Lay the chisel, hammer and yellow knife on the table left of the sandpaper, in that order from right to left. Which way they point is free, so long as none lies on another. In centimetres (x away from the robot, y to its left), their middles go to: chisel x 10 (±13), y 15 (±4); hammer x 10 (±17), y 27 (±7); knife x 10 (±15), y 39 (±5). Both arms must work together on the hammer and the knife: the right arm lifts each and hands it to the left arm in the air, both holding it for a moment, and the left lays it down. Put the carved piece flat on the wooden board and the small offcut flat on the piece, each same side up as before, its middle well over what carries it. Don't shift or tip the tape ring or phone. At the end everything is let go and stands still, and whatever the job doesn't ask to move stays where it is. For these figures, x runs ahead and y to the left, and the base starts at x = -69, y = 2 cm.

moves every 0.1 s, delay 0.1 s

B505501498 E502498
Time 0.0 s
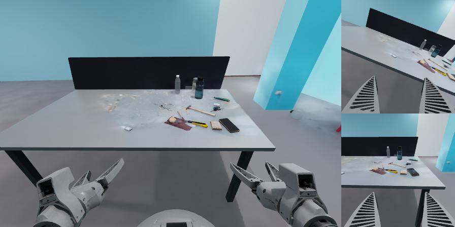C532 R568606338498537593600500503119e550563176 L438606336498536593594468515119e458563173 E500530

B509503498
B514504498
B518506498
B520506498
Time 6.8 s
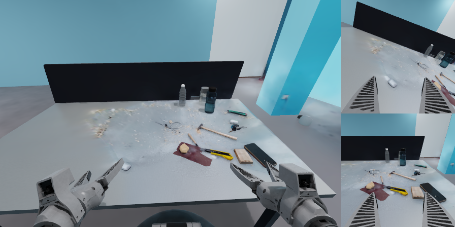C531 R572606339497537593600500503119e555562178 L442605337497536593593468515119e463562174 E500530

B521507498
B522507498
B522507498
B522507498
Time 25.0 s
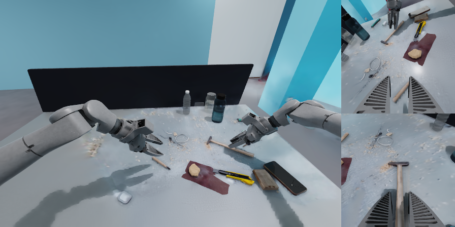C530 R587643402451582529551501586043e617561294 L490619368558576531507533406048e389556275 E500530

Re502494502 L504498506501504503500
R501495504 L503496506501503501500
R500498501 L502496504
R500500501 L501498502e499494503
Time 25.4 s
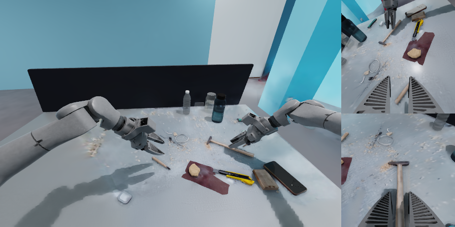C530 R588642402451582529551500586043e617560294 L491619370558576529504534406048e390555278 E500530

R500500500 Le499494502
L499497503
L500498501
hold
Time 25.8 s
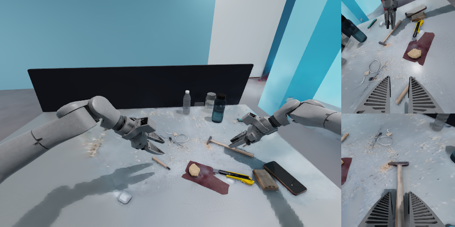C530 R588642402451582529551500586043e617560294 L491619370558576529503534406048e390554278 E500530

hold
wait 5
R497505502
R495509504
R494510503
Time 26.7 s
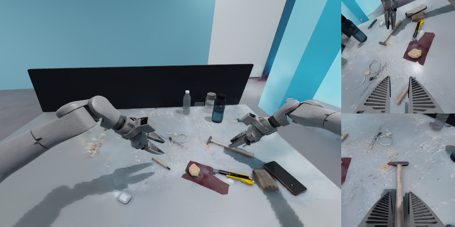C530 R587643403450582529551500586043e617560294 L491619370558576530503534406048e390554278 E500530

R496509502
R497508501
R498506500
R498506499
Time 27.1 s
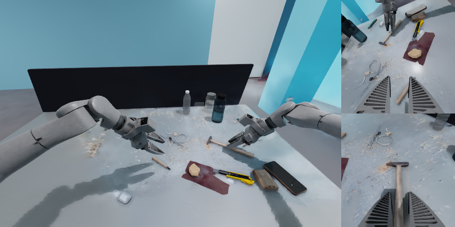C530 R586645404450582530551500586043e615561296 L491619370558576530503534406048e390554278 E500530

R498507500
R497508500
R497508500
R498506499
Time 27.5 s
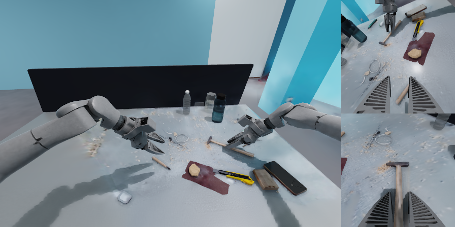C530 R585647405450582530551500586043e614562297 L491619370558576530503534406048e390554278 E500530

R499504498
R500504498
R500504498
R500503497
R500503497
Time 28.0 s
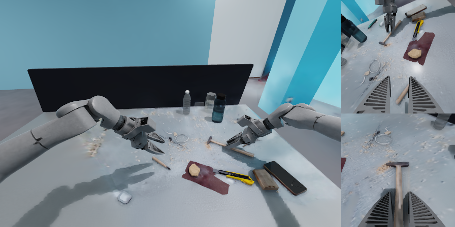C530 R584647405450582529551500586043e614562297 L491619370558576530503534406048e390554278 E500530

R501502498
R501502499
hold
hold
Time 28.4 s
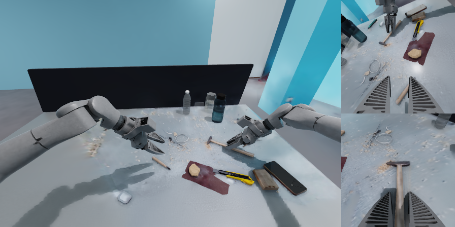C530 R584648405451582529551500586043e614562297 L491619370558576530503534406048e390554278 E500530

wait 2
R500500500499500500460
R500500500500500500460
R499498501500499500477
R500498501500500500480
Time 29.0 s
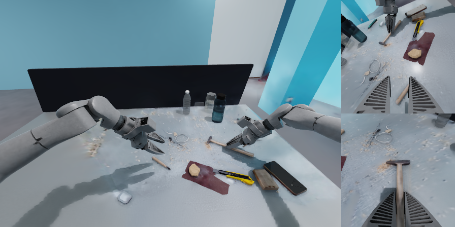C530 R585648404451582528551501586021e613562297 L491619370558576530503534406048e390554278 E500530

R499498501500500500480
R500499501500500500480
R500482501
R498465500
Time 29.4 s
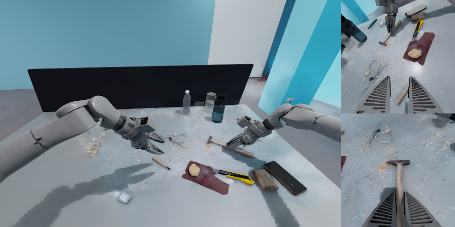C530 R584647404451582528551501586021e615561296 L491619370558576529503534406048e390554278 E500530

R487455496503497500490
R475453492505494499490
R470470488505493499490
R469486488505493499490
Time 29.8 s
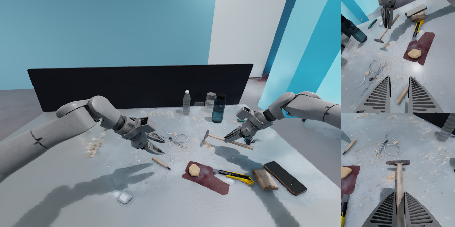C530 R575631401449581529544496590021e621556292 L491619370558576529503534406048e390554278 E500530

R468496486504493499490
R479498490502496499490
R479498491502496499490
R472498489504494499490
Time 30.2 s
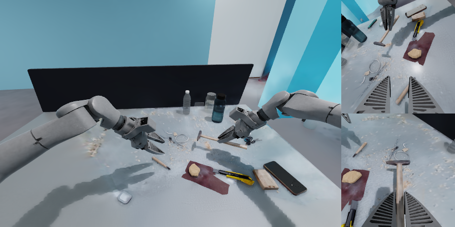C530 R565630396448581528537491593021e623555289 L491619370558576529503534406048e390554278 E500530

R466498486505492499490
R479499491503495499490e500508495
R478498492503495499490e498509496
R470505484503494499490
